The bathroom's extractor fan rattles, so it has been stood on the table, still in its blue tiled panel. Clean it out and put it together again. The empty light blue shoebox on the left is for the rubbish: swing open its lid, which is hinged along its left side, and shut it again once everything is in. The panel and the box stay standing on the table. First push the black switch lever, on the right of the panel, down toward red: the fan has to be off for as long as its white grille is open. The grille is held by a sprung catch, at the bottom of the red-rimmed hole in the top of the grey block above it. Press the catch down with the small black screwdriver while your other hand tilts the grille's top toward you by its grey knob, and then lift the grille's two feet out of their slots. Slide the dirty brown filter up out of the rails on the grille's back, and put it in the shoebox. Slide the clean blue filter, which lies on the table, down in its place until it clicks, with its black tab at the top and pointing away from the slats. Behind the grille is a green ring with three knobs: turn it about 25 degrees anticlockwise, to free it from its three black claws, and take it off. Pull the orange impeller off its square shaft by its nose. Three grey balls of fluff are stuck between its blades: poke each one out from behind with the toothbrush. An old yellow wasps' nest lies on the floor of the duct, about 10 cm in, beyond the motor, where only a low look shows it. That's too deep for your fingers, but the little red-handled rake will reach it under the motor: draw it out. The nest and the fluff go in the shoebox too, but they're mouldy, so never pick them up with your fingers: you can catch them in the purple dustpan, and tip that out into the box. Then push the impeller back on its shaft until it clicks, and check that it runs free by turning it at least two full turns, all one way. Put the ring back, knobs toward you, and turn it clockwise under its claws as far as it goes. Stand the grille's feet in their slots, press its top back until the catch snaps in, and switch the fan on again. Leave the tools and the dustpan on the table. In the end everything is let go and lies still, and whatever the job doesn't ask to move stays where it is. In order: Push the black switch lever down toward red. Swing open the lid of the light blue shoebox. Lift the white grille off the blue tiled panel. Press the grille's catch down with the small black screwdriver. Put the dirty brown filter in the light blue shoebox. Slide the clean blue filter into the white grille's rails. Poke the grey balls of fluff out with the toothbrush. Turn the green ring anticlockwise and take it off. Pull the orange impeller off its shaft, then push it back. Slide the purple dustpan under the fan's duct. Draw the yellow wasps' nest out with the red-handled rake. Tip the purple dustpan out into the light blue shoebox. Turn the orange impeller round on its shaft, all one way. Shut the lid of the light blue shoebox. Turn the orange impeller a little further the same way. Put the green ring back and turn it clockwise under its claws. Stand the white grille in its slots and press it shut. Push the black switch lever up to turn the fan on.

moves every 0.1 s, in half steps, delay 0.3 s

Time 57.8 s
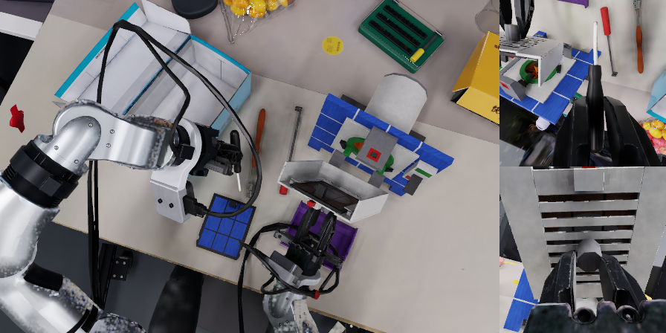C573 R530662286532449580576463446018e540692210 L495651300555582516420546540012e438614265

R490482480510500455490 L453560473459472512490e469538503
R488482481511498457490 L459554471461474509490
R487482484514496458490 L465546471462476508490
R488482485516496457490 L459552473461476509490
R487482488518498459490e522484502 L455558472459474510490
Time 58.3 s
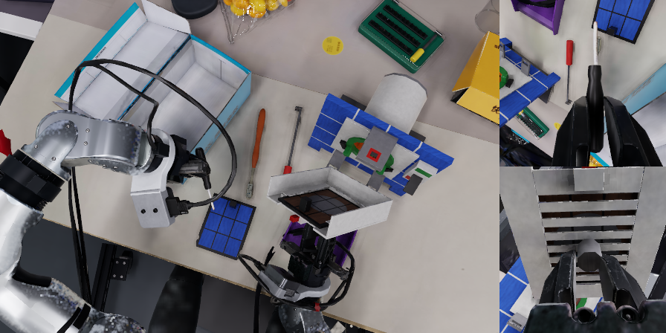C573 R528659282512437577560443444018e548688207 L483663297547588505412547506012e431620264

R488484492521500460490e519486504 L456556474461474509490e478536498
R490482495523502461490 L454556475461472509490e478538498
R493482498523502459490 L460546479464474507490
R494480500523506461490 L467536483468476506490
R497480503526508462490 L461546483464472507490
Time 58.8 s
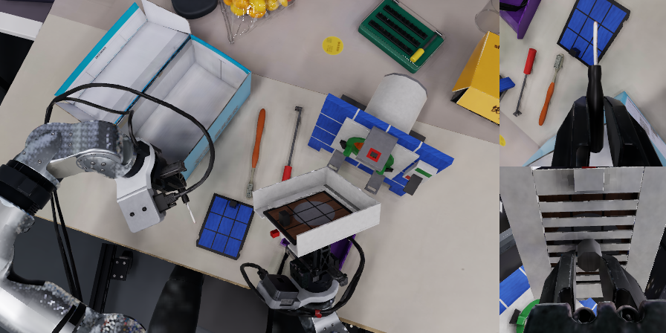C573 R523655279488428568544434439018e554684208 L472675293542590491411538474012e427625263

R500478506529512465490 L457552483462470508490
R504478509529514465490 L457554483462470508490
R507478512530518467490 L460554486462470508490
R512478515530520467490 L464554484464472507490e504526516
R518478519531524469490 L470554488466472507490e505530519
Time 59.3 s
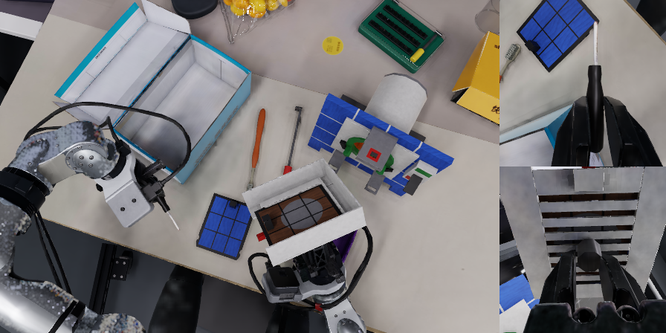C573 R519651278466423555525437427018e558681212 L462684291539589479418523447012e425630263

R522478517528524472490 L483548494474476504490
R523482515521522481490 L494530502484484502490
R524482512518520485490 L501528497491492499490
R526482511518518486490 L502530495495496498490
R528482511518518486490 L503534490495498498490
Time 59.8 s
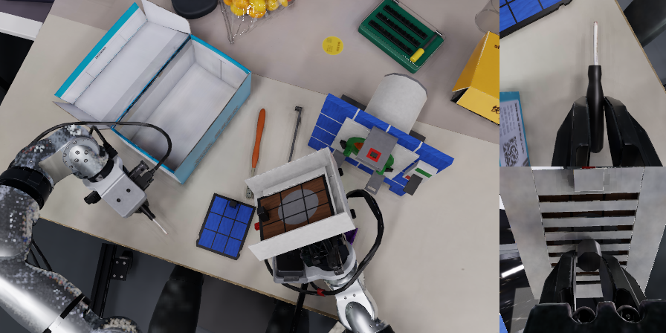C573 R518648280453424544504448415018e559678217 L454696289538586466431502428012e426635267

R528484511515516490490 L501530491495500498490
R525484510514516492490 L501524491
R528484511516516492490 L501516491
R530484510517518489490 L503510490
R532484511519518488490 L502506489
